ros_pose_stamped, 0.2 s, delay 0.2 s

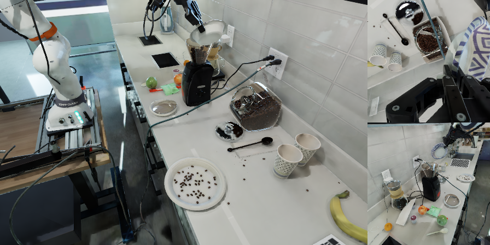R 557 -231 445, 50 -21 -84, 53 84 10, 11. Camera 176 -988 686, 29 71 -64, 93 -38 0
pose: {position: {x: 0.5569, y: -0.2314, z: 0.4451}, orientation: {x: 0.280, y: 0.917, z: -0.030, w: 0.284}}
gripper: {position: 0.0112}

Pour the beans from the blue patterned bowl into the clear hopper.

pose: {position: {x: 0.5412, y: -0.2826, z: 0.4157}, orientation: {x: 0.316, y: 0.903, z: 0.045, w: 0.286}}
gripper: {position: 0.0111}
